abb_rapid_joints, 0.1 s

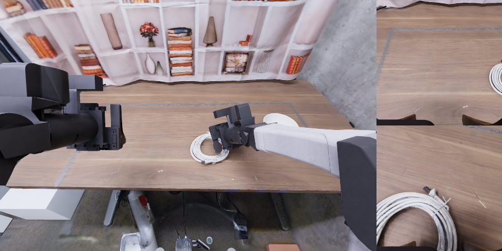R joints 16 116 75 -8 -2 -2, 466 -111 21, 62 21 -76, 33 -94 0, 74. L joints -1 72 71 -42 0 0, 334 242 224, 74 -2 -67, -2 -100 0, 73. Camera 85 27 544, 69 1 -72, 1 -100 -1
T_ROB_R: MoveAbsJ [16.2,115.8,75.0,-8.2,-1.8,-2.3], vmax, fine, tool0;
T_ROB_R: g_MoveTo 73.8;
T_ROB_L: MoveAbsJ [-0.9,71.9,71.2,-41.6,0.4,-0.1], vmax, fine, tool0;
T_ROB_L: g_MoveTo 72.9;

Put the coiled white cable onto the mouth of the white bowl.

T_ROB_R: MoveAbsJ [15.7,116.9,72.7,-6.2,-1.8,-2.4], vmax, fine, tool0;
